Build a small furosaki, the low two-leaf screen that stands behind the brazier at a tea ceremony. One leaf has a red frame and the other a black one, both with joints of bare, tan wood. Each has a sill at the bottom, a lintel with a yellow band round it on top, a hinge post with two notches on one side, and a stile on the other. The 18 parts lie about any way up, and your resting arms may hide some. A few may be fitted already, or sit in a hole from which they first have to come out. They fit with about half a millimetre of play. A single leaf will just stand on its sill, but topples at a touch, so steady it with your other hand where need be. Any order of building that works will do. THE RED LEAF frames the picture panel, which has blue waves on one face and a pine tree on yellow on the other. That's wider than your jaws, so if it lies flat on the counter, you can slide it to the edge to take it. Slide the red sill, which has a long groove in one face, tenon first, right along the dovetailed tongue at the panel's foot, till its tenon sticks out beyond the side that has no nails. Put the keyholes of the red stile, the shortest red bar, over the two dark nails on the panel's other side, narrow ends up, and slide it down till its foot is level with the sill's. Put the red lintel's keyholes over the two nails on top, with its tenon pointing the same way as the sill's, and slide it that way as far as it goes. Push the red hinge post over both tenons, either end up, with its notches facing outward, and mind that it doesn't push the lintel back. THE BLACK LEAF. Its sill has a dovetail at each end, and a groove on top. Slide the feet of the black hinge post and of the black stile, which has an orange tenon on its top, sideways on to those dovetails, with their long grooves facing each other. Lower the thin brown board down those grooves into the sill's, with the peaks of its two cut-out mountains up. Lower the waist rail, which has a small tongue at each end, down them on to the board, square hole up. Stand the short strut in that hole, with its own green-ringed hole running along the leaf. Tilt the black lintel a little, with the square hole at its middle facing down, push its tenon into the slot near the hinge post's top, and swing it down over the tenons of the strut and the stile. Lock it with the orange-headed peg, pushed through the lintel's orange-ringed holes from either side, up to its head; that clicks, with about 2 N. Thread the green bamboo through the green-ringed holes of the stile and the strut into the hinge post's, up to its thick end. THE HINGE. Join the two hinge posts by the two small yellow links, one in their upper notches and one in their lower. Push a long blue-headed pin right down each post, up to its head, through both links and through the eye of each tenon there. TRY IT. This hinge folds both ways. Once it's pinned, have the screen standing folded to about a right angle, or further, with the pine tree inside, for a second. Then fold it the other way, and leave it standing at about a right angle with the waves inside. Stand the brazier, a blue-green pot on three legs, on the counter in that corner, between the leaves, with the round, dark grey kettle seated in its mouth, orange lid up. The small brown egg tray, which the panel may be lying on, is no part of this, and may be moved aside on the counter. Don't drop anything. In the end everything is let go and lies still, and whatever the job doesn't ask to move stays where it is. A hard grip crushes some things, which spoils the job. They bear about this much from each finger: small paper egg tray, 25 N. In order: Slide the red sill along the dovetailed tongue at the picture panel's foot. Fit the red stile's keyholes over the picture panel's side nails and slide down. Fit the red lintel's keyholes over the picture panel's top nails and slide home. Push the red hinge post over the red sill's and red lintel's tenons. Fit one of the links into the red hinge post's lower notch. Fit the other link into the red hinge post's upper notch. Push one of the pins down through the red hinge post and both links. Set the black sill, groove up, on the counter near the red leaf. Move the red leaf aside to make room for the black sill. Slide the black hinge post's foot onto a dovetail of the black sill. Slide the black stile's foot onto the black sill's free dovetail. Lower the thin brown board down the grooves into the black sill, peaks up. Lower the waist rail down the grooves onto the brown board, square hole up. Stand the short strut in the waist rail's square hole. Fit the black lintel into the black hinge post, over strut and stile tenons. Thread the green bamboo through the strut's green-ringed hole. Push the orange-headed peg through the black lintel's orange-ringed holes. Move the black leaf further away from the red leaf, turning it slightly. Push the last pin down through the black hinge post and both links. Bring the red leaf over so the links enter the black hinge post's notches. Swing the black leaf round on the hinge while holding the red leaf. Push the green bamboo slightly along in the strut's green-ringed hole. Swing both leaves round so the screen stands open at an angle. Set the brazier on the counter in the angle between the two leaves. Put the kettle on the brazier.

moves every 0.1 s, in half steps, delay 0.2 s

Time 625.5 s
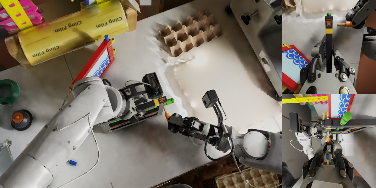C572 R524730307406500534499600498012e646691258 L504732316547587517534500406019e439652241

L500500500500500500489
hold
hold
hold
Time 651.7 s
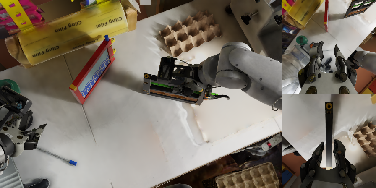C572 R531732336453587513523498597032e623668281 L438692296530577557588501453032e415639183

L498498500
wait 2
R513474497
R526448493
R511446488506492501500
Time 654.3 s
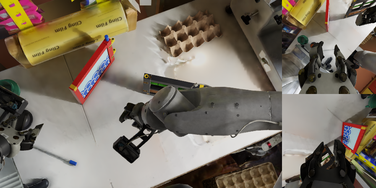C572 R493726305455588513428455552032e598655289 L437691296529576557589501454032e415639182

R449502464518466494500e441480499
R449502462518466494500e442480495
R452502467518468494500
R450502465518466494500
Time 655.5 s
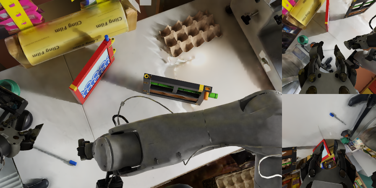C572 R463728284456588515412460473032e565648285 L437691296529576557589501454032e415639182

R458506476522468493500
R465520480522468495500
R473532482517468496500
R488546491516468493500e465494472
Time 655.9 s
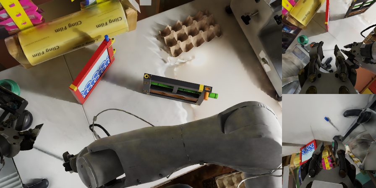C572 R454729278456588515420469448032e555644278 L437691296529576557589501454032e415639182

R497554497518468494500e468498477
R503558505522468493500
R502562498518468492500
R504558499516472493500
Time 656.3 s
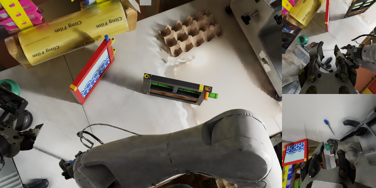C572 R451738276455588516435480427032e548645274 L437691296529576557589501454032e415639182

R504550499511476494500
R502540500510480494500
R502522500507490497500e495518515
R500516502506492499500e500520520
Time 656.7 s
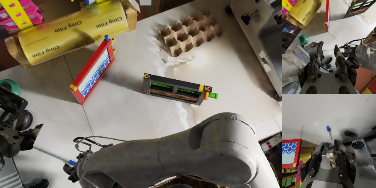C572 R452749276455588516450490414032e543647273 L437691296529576557589501454032e415639182

R498518498502490498500
R500518498502492498500
R500516502504494499500
R500514500504492499500
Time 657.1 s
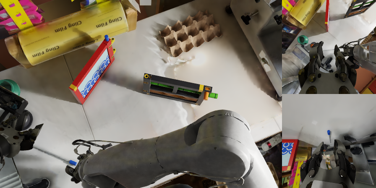C572 R452753276455588516457494410032e542650275 L437691296529576557589501454032e415639182

R500514500504492499500e499518514
R500514502504494499500e500520518
R499512496502496498500
R498504498
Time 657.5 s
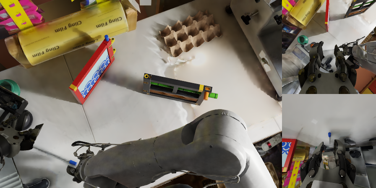C572 R452756276455588517462498408032e541652276 L437691296529576557589501454032e415639182

hold
hold
hold
hold
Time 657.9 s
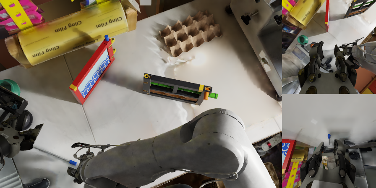C572 R452757276456588517463499407032e541653277 L437691296529576557589501454032e415639182

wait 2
R491514502
R487526505
R489530506
R489524504e494532519
R493516503e501528523
R494514499
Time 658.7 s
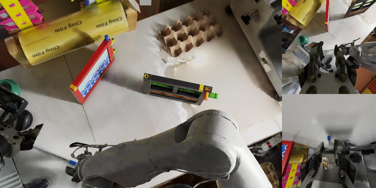C572 R449761277456588518463500407032e538656278 L437691296529576557589501454032e415639182

R496512501
R495514503
R495516503e501524515
R495514503e502526519
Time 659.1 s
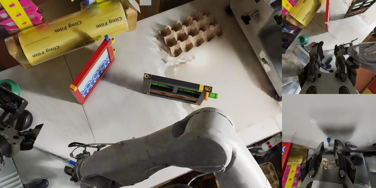C572 R448763277456588517463499407032e538661280 L437691296529576557589501454032e415639182

R496512499
R498506500498500502468
R500502500498500500468
R500502500500500500480
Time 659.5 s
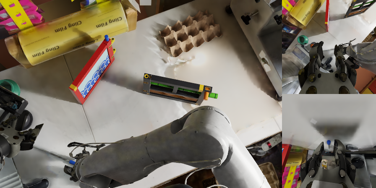C572 R447765277455588517463500407026e537664282 L437691296529576557589501454032e415639182

R500502500500500500490
R500502500500500500490
R502502500500500500490
hold
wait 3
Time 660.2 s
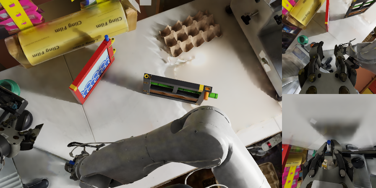C572 R447765277455588517463499407011e537664282 L437691296529576557589501454032e415639182

L500488500
L500476500
L500468502
L500468502
L500468502
L502468500
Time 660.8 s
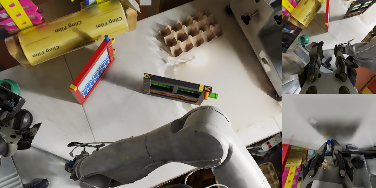C572 R447765278455588517463499407011e537664282 L437687296530577557589500454032e416638182

L502472500
L500472502
L500470502
L500468500
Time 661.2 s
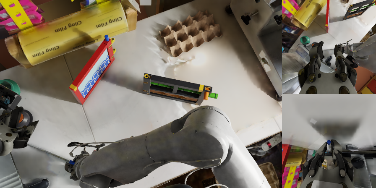C572 R447765278455588517463499407011e537664282 L437681296529577557589500454032e417637182

L502468500
L500468502
L500468502
L500472500
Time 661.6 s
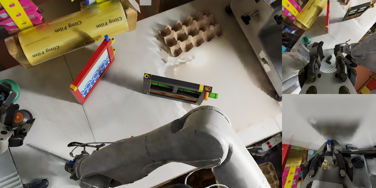C572 R447765278455588517463499407011e537664282 L437675296529577557589500454032e419635182

L502484500
L502494500
hold
hold
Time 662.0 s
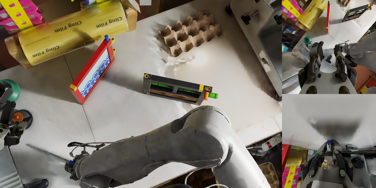C572 R447765278455588517463499407011e538664282 L437671296529576557589501454032e420635183

R500468500498502502490
R498436500496504501490
R490410500488514508490
R486406499481522512490
R490414500475526511490
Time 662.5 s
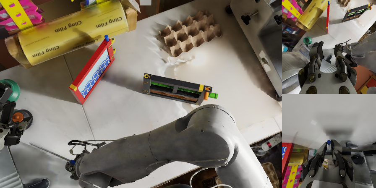C572 R448759277457589515460496408011e540661283 L437671296529576557589501454032e420635183

R490416500475528511490
R487416501477528513490
R488416499477526513490
R489416502475526513490
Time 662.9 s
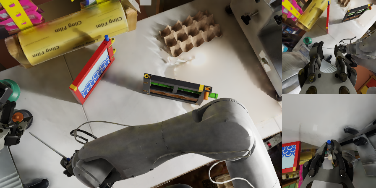C572 R448745277455589509444479420011e548658285 L437671296529576557589501454032e420635183

R489416502475528513490e528472494
R489416504477528513490e525464487
R490414506479526512490
R490414506477528511490
